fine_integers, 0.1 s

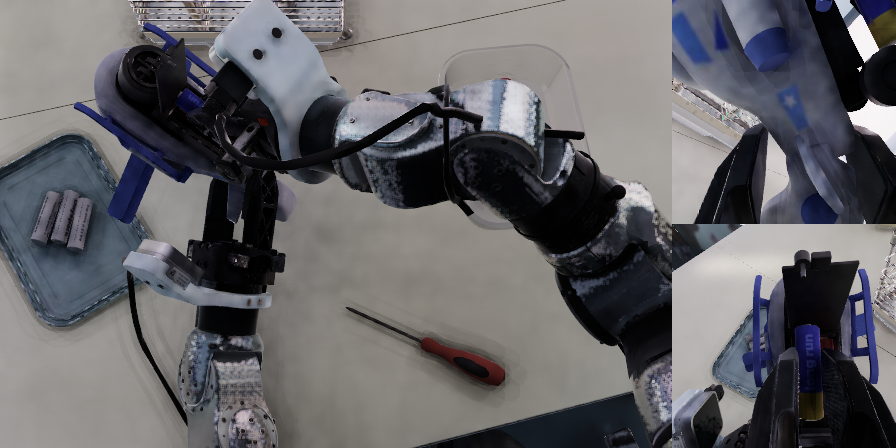R 367 81 191, 57 69 -45, 71 -69 -15, 13. L 352 65 115, 89 -31 34, -46 -58 67, 40. Camera 87 50 700, 33 -7 -94, -22 -98 0
36700,8119,19125,-21618,-7960,-12242,1328,35151,6502,11459,13918,3204,17156,4027

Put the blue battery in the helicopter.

36828,8463,18153,-21696,-8002,-12182,0,35148,6499,11449,13923,3202,17149,0
